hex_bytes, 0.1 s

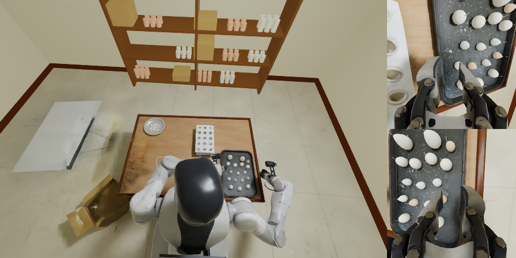R 533 1324 437, -25 72 65, 94 34 -1, 22. L 236 1327 467, 40 84 36, 91 -42 -5, 22. Camera 1452, 0 84 54, 100 0 0

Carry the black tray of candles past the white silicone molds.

800800800800800800D13805802800800800800D13
